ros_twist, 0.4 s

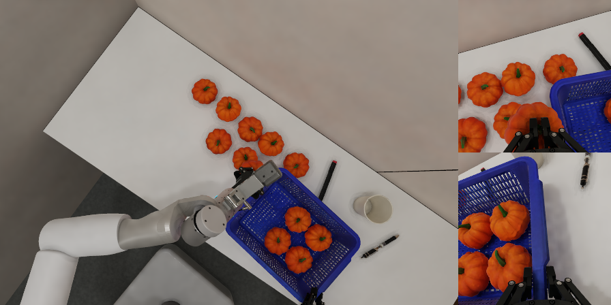R 463 -223 92, 78 19 -59, -6 -92 -38, 17. L 623 134 187, 64 -12 -76, -19 -98 0, 5. Camera 566 191 1012, 6 5 -100, 63 -78 0

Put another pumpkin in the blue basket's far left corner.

right_twist: {linear: {x: 0.000, y: 0.000, z: 0.000}, angular: {x: 0.00, y: 0.00, z: 0.00}}
right_gripper: {position: 0.000}
left_twist: {linear: {x: -0.013, y: -0.143, z: 0.001}, angular: {x: -0.06, y: 0.00, z: -0.23}}
left_gripper: {position: 0.000}
